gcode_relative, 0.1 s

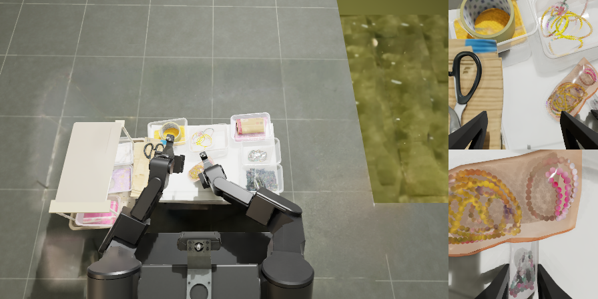R 418 -8 13, 17 7 -98, 41 -91 0, 25. L 460 141 141, 48 -9 -87, -17 -98 1, 68. Camera 19 -44 1311, 38 -1 -92, 0 -100 1

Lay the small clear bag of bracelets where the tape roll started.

T1 G91 G1 X0.0 Y0.0 Z0.0 A0.2 B-0.2 C0.1 S19.6
T2 G91 G1 X0.0 Y0.0 Z0.0 A0.0 B0.0 C0.0 S68.3
